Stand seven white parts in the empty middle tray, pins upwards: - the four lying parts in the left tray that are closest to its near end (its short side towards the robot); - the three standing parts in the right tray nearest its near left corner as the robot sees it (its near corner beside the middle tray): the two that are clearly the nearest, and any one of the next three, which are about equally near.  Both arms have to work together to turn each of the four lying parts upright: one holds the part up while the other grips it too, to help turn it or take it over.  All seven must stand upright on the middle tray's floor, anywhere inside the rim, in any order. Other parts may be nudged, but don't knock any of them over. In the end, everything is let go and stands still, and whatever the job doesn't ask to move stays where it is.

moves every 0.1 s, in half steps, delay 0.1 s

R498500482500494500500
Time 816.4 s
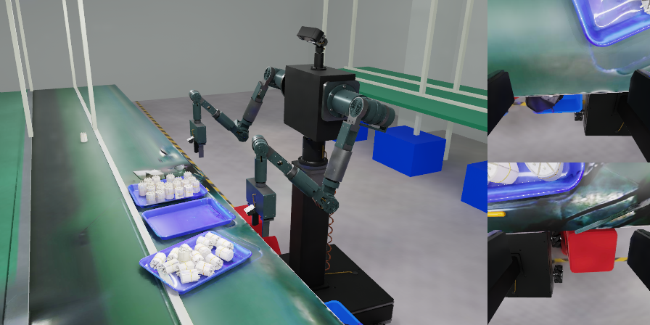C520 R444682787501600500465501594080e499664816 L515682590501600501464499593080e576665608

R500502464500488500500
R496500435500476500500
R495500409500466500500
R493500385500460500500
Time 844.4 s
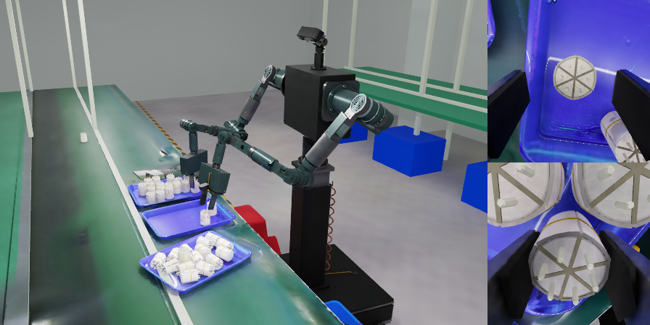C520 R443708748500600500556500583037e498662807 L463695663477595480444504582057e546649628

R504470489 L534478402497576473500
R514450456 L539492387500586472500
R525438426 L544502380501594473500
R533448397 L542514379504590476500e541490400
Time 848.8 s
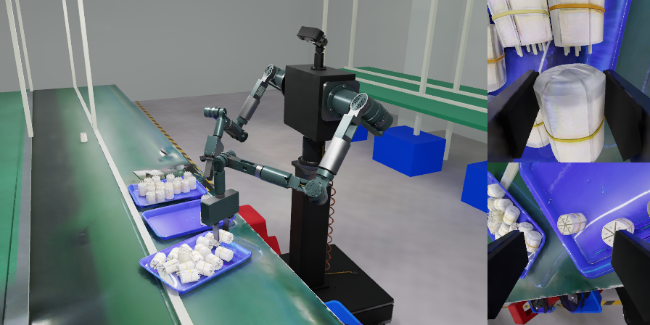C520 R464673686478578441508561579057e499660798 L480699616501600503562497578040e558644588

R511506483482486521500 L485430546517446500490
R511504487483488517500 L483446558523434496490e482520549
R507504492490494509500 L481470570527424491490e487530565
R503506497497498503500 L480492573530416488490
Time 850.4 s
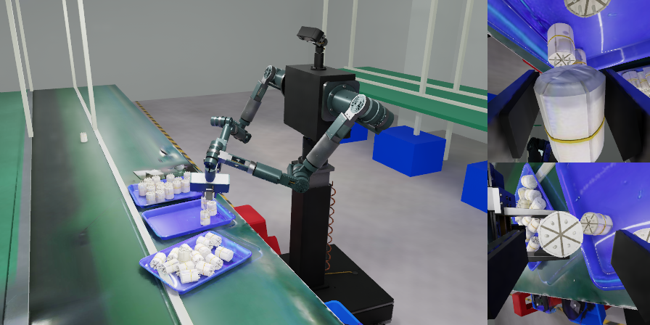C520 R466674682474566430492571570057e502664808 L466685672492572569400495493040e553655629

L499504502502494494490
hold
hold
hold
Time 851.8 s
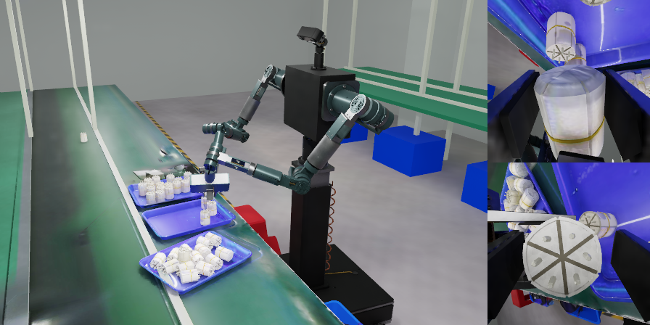C520 R464681676483570431492569572057e499662803 L465686673492570571401500488039e554655626

R500500500500500500471
R500502500500500500490
R501500498500500500492
R500500500500500500492
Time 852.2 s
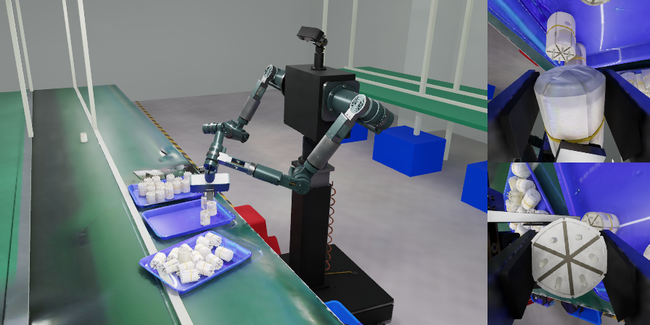C520 R464681675482569430491570571037e499662803 L465686673492570571401500488039e554655626

R500500500500500500492
L500498500500500500518
L501498498500500500518
L501492492500500500507e501496462
L500486487e501494451
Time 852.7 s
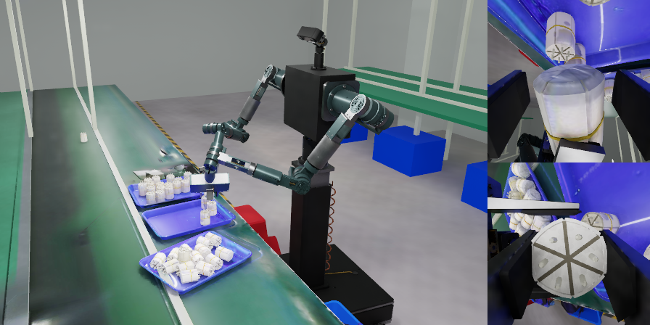C520 R464681675482569430491570571037e499662802 L465686673492570571401500488057e554655625

L504476465497504503500
L508462450496506505500
R489500502506498502490 L512466438488518517500
R479500505512496507490 L514474433482530527500e502482435
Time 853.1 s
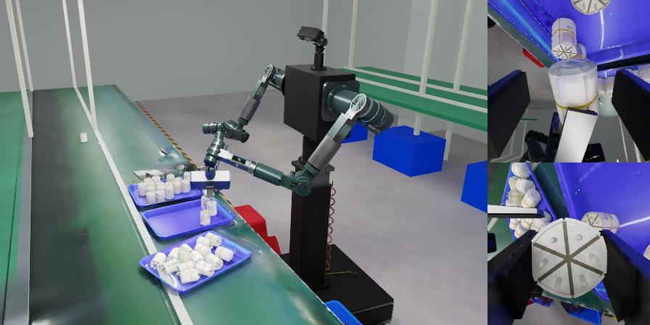C520 R463681676483570431491569572037e499661802 L467680665492572569400496494057e554653616

R467498509517494511490 L517486430477542534500e504478429
R458498510523492513490 L520498428473552539500
R446500514530492517490 L524500422468564541500
R441500515532490518490 L527500414465572543500
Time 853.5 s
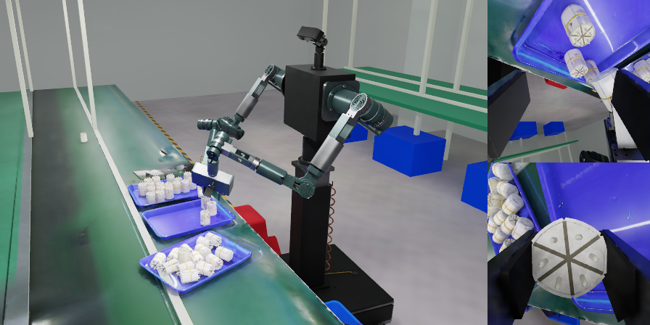C520 R456682678480579442482556581036e492655797 L471678650494581558410471532057e555649603

R440512514534488517490 L527500408464580540500
R437524515536486517490 L528502406463584538500
R437538515535486515490 L529510404464588534500e518474445
R441546515534488512490e493462450 L530520407464590527500e522480451
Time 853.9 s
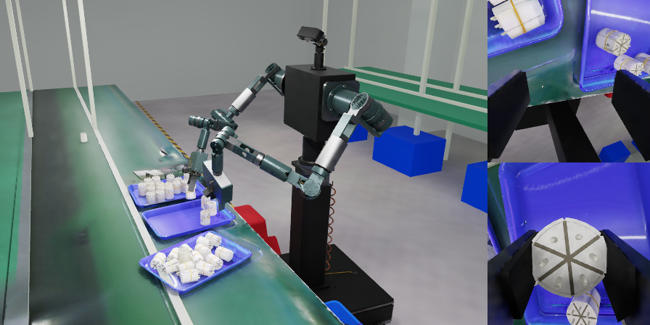C520 R442687682474589462469529590036e484644789 L477678631497593537460465584057e557643589

R450548514532488512490e499468451 L528534410467586520500
R459546508529490508490 L528546412469584514500
R468538507521492506490 L524554422473576509500
R475528504515494505490 L524558428475568506500
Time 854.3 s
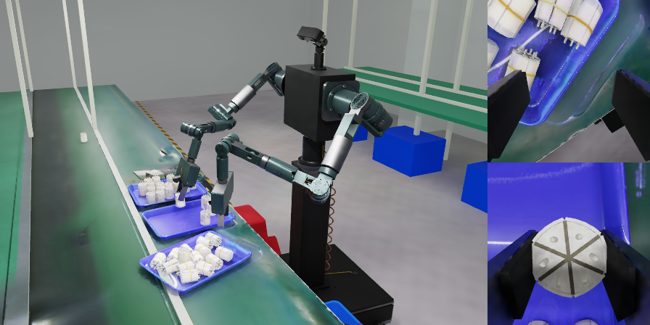C520 R432697686469593481460505592036e483637780 L483687612499599515527486595057e562638579

R488516504508498503490 L521554444480554501500
R498504499 L519554454484544498500
L510546472490528498500
L507540486496512499500e511516506
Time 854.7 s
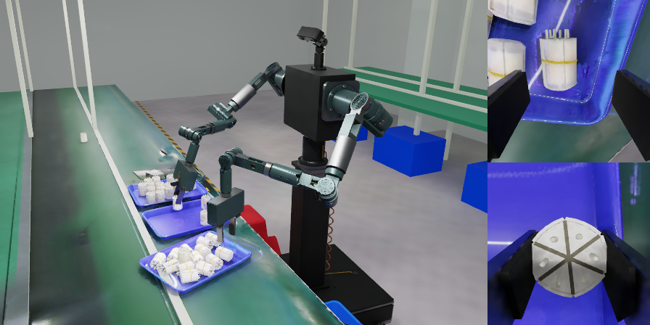C520 R429700686468593485458500591036e483635777 L486697601500600502562499578057e566637574

L504526495e508516507
L504516501
L500506500
hold
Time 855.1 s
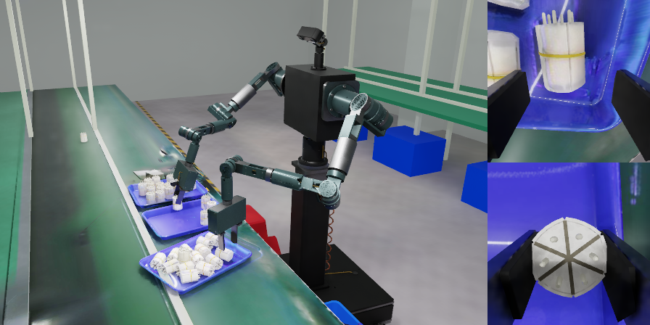C520 R429700686468593485458500591036e483635777 L487703599501600500564499576057e568639574

hold
hold
R500506500 L499506497500496500492
R500514500 L496512494500492500492
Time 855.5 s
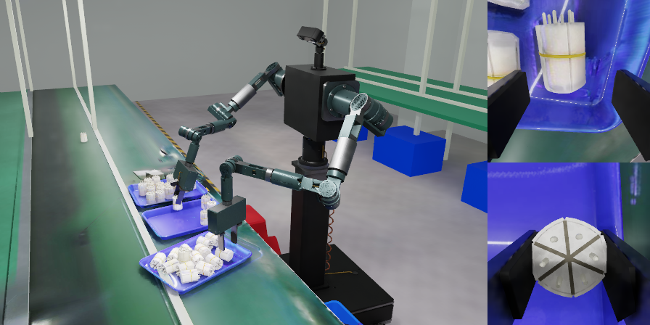C520 R429700686468593485458500591036e484635777 L487703599501600500564499577055e568639574

R500526500 L496522494500492500500
R500532500 L498530495500494500500
R502526501 L499532497
R502520501 L500534500
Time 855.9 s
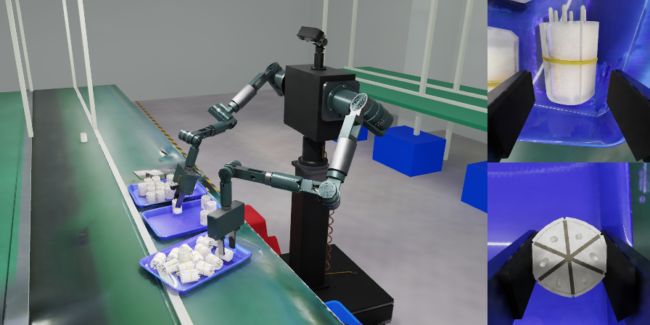C520 R429705686467593485458500591036e484636776 L486708598500600500561500579050e568640575

R499512502 L502526501
R500506500 L502518501
R500502500500500500522 L500510500
R502502501500500500522
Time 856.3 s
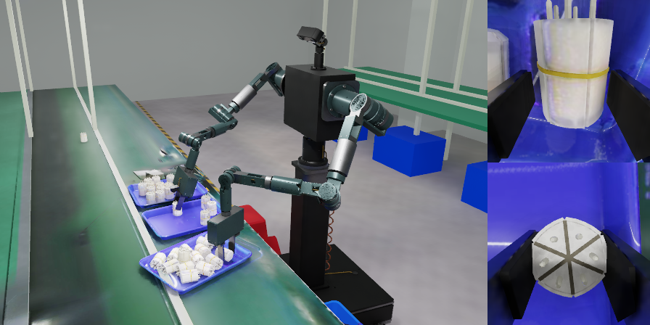C520 R429707686467593485458500591043e485636776 L486713598500600500560500580050e568642576

R502494501500500500507 L500500500500500500478
R500484500 L500500500500500500478
R504458499496502499500 L500502500500500500491
R511436500492502497500 L500500500500500500491
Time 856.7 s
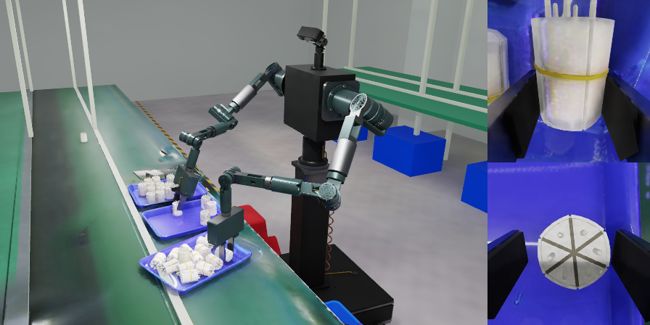C520 R430704685468593484458501591058e485636777 L486713598500600500560500580037e568642576

R522418497485506499500 L500500500500500500491
R533408497479510499500
R543406494472510496500
R549412499469512493500
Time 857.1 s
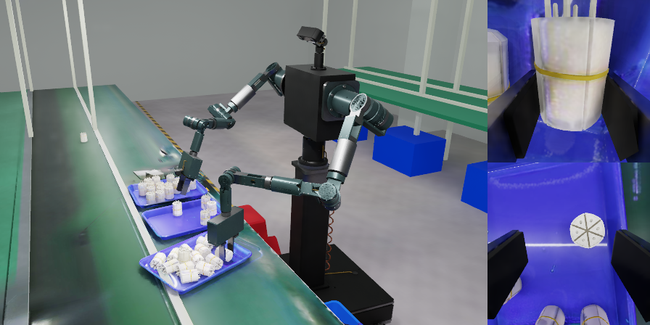C520 R436686684468591474463513592058e482638783 L486713598500600500560500580037e568642576

R556428499467514492500 L500486500
R561444497463514491500 L500470500
R563472497464514489500 L497444508502502501490
R563494497464514489500 L495424515504504501490
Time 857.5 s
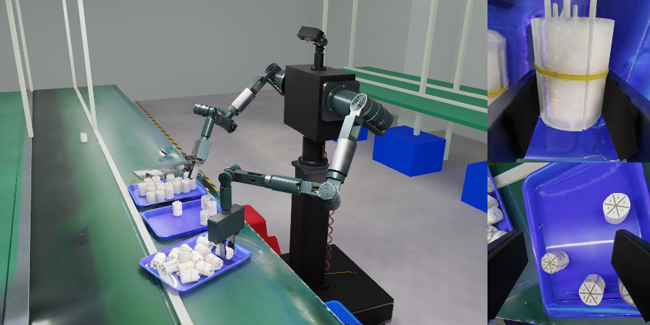C520 R448671683470584454474540588058e485647793 L486710599501600501561499579037e568641576

R560508499466512488500 L484414539511512504490
R558512500469510486500 L480414561518518504490
R549516501474508489500 L474430582525526507490e473498522
R544518501478508490500 L468446599531530509490e471508534
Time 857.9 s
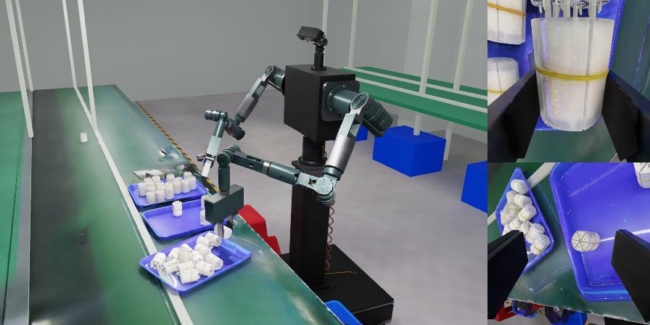C520 R461672682473572436485562577058e495658802 L484693608500599511569492572037e564637576

R532514501484506492500 L466472615534532512490
R519510501491502495500 L464490621534536517490
R508504501 L464498627534536517490
L465500626534534519490
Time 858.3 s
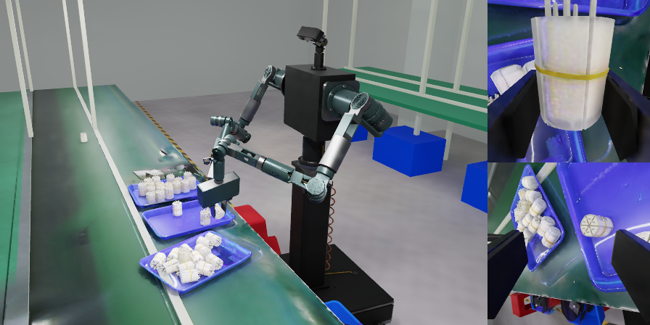C520 R466674682474566430491571570058e502664807 L476687633495593536586485548037e559640584

L467498624535532521490
L469498619532530522490
L472500605529526521490e487528559
L477500592525522520490e490526558
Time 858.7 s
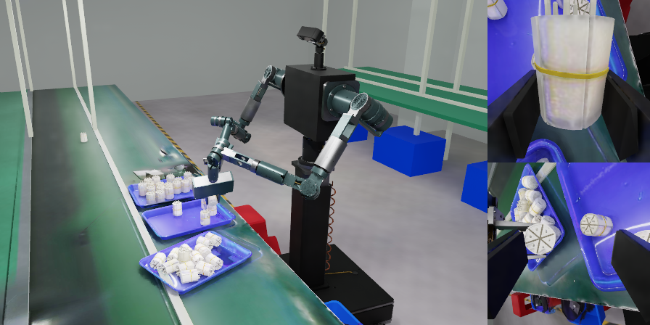C520 R466674682474566430491571570058e502664808 L469686659493580559597492523037e555645594

L480498572520516516490
L485498552514510509490
L493500525507504505490
L500500506
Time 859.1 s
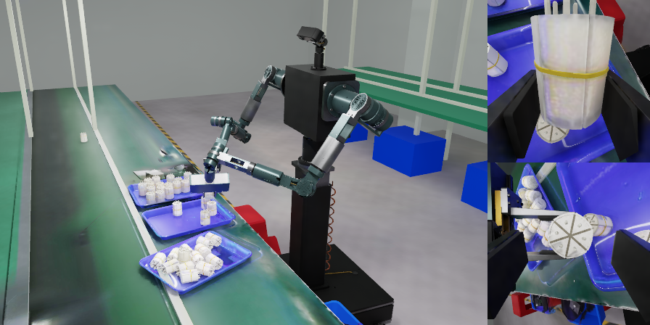C520 R466674682474566430491571570058e502664808 L465686672492571570599500512037e553648602

hold
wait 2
R499510496
R500518489
R497528480
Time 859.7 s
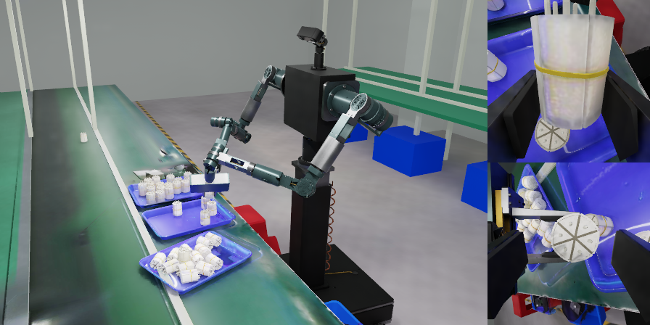C520 R466675681474566430491571570058e502664807 L465686673492571570599500512037e553648603

R495532473
R496526477
R496518482
R497508490
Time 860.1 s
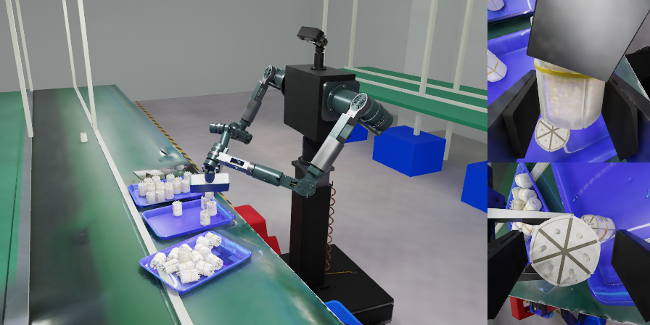C520 R465681677474566430492571570058e504665805 L465686673492571570599500512037e553648603

hold
R500500500500500500471
R501502498500500500471
R501502498500500500490
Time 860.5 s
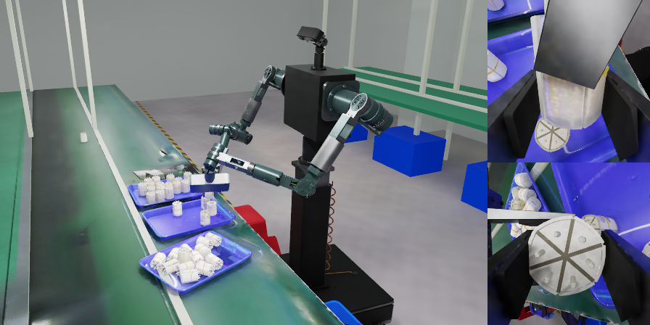C520 R465682676474566430492571570038e504665804 L465686673492571570599500512037e553648603

R498500499500500500492
R500500500500500500492
R500500500500500500493
L501498498500500500521
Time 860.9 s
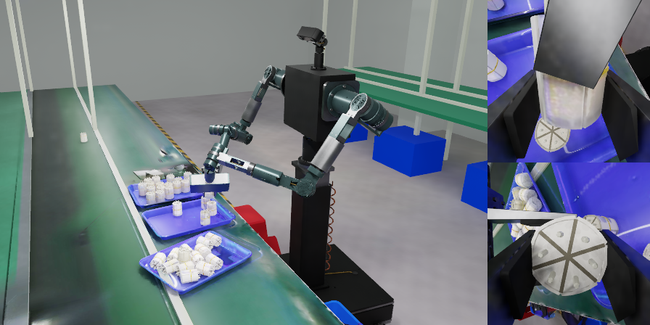C520 R464682676474566430492571570036e504665804 L465686673492571570599500512037e553648603

L501498498500500500521
L501492492500500500507
L501486485
L502474460493496495500
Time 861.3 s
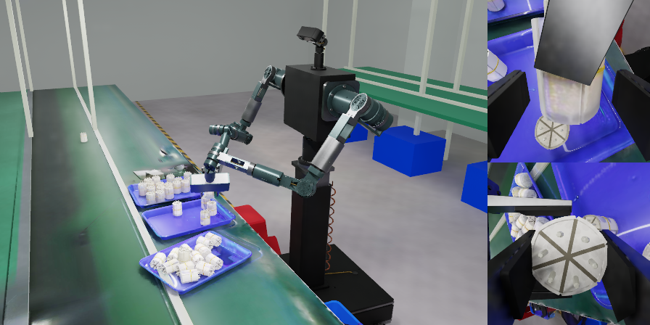C520 R464682676474566430492571570036e504664804 L466686672492570571599500512057e553648602

R497500501502500501490 L501462434487490489500
R479504518521498506490 L494468400470474476500
R463510531540496508490 L490480377457460467500
R443524541555494514490 L484514369446448467500
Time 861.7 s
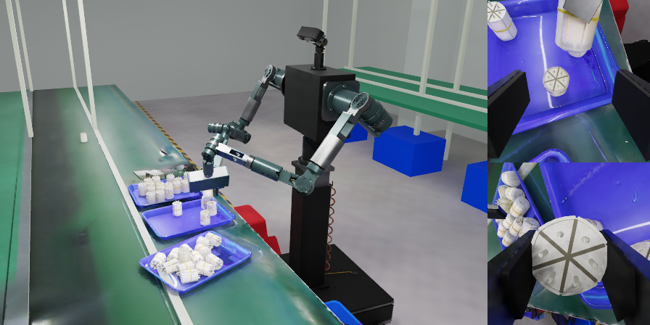C520 R462684679473574438490562578036e500661801 L465680656494582557596488527057e551641597

R432548552567494514490 L480548367438438467500
R433556550566492511490 L486568382443442475500e473478520
R436560547564490511490 L485574390447446483500e479492529
R456544533544494508490e490462445 L492572429465462490500
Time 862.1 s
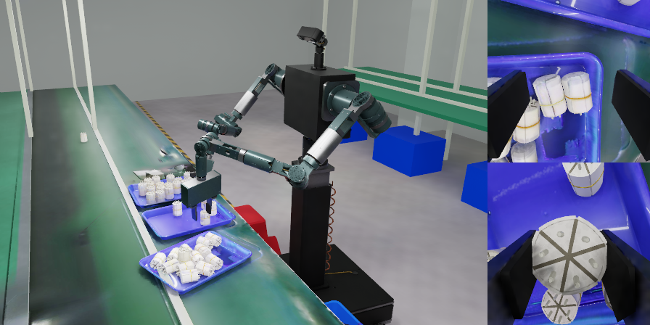C520 R446697692468593483480511597036e489649788 L461693624499600509567494574057e545633596

R477522517525498503490e500478464 L495564460481480495500
R491512507511500500490 L501542485492492497500
L503522497
L500510500
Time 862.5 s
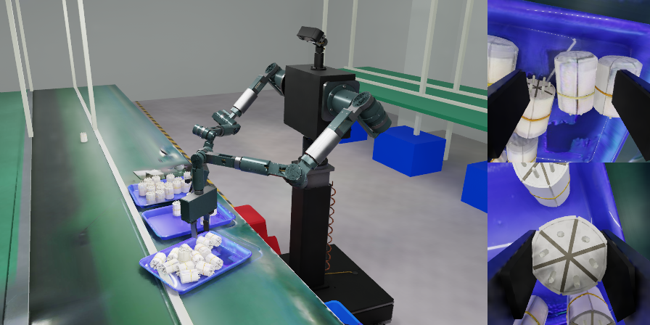C520 R443700694467594493479500598036e488644781 L461702619500600501560499580057e543634599

hold
hold
hold
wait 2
R500506500 L498504499498498499488
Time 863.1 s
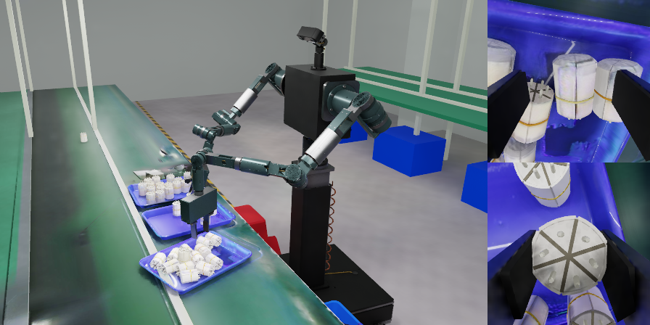C520 R443700694467594493479500598036e488644781 L461703619500600501560499580057e543634599

R500514500 L498508499500496500488
R500526500 L497516501500496500495
R501532503 L498524499
R501526503 L498526499
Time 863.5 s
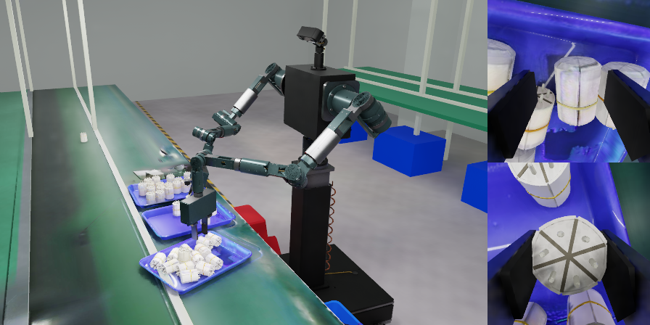C520 R443703694466594492479500598036e489645782 L460705619500600500558500581046e543634600

R502522501 L500528500
R502512501 L502528501
R502504501 L502526501
R500502500500500500522 L500518500
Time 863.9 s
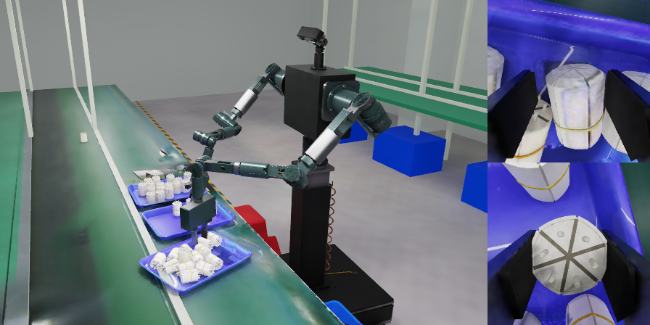C520 R443707694466594493479500598036e490646782 L460711619500600500558500582046e543635601

R500502500500500500522 L500512500
R500494500500500500508 L500506500
R500484500 L500502500
R503458497496500501500 L500502500500500500482
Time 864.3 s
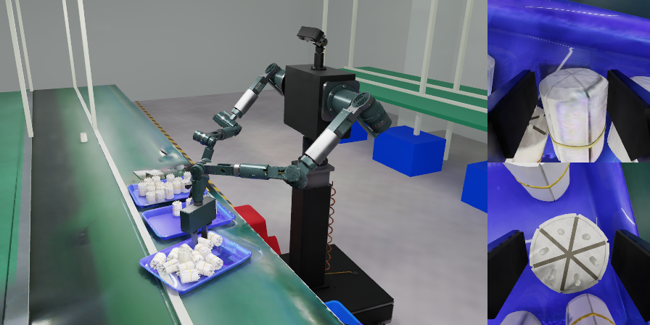C520 R443707694466594493479500598057e490646782 L460713619500600500557499582046e543636602

R508434496492500499500 L500502500500500500482
R514418492484502498500e482494519 L500500500500500500490
R517408487479504499500 L500500500500500500490
R524410487473504499500 L500502500500500500490
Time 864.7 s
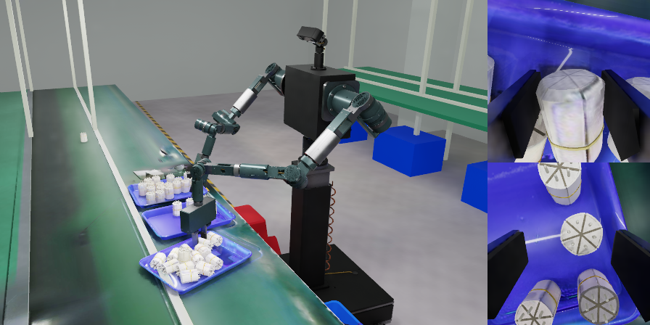C520 R447692692468593485480509597057e488645785 L460713619500600500557499582038e543636602

R529414485467504497500
R533436484465504496500
R536456483463506495500
R538478484464504493500 L499484502
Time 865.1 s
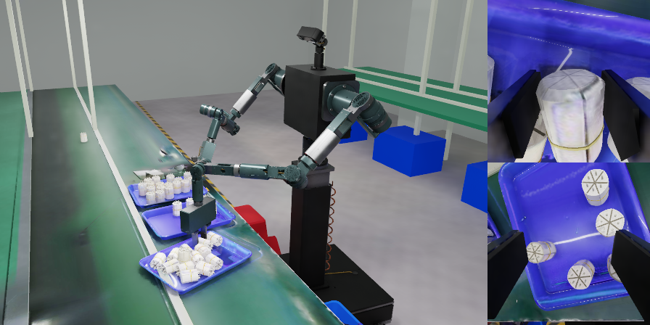C520 R453675688469587463483534593057e488649791 L460713619500600500557500582038e543636602

R538494484464504493500 L501468503502498501490
R536504490467504492500e554554545 L502444513506482502490
R534504489469502493500e555550541 L502426524510470502490
R529504489473502492500 L501418539517454500490
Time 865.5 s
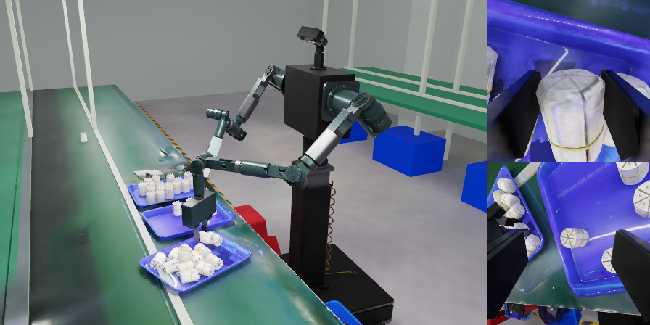C520 R461673685472576441487558581057e497659800 L461706622501600503551497586038e544636601

R526506493477502494500 L501416549520440499490
R517504494482502496500 L501430560525428494490
R511506498491502497500 L504448570531420490490
R506502500 L507474575534414483490e510540548
